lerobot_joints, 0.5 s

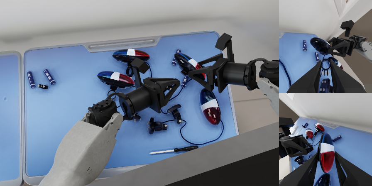R joints 22 -43 5 112 -53 -33 20, 437 -224 66, 53 68 -51, 47 -74 -49, 47. L joints 7 25 -47 -99 56 27 19, 420 -148 71, 21 -95 -23, -67 -31 67, 25. Camera 150 37 964, 29 -9 -95, -31 -95 0
{"right_j1.pos": 22.4, "right_j2.pos": -42.6, "right_j3.pos": 5.1, "right_j4.pos": 112.0, "right_j5.pos": -52.9, "right_j6.pos": -33.2, "right_j7.pos": 20.2, "right_grip.pos": 52, "left_j1.pos": 7.1, "left_j2.pos": 25.0, "left_j3.pos": -47.0, "left_j4.pos": -99.3, "left_j5.pos": 56.3, "left_j6.pos": 26.7, "left_j7.pos": 18.5, "left_grip.pos": 28}

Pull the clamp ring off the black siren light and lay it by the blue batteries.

{"right_j1.pos": 22.4, "right_j2.pos": -42.6, "right_j3.pos": 5.1, "right_j4.pos": 112.1, "right_j5.pos": -52.9, "right_j6.pos": -33.2, "right_j7.pos": 20.4, "right_grip.pos": 1, "left_j1.pos": 6.6, "left_j2.pos": 25.2, "left_j3.pos": -46.5, "left_j4.pos": -100.8, "left_j5.pos": 56.8, "left_j6.pos": 27.4, "left_j7.pos": 17.5, "left_grip.pos": 0}
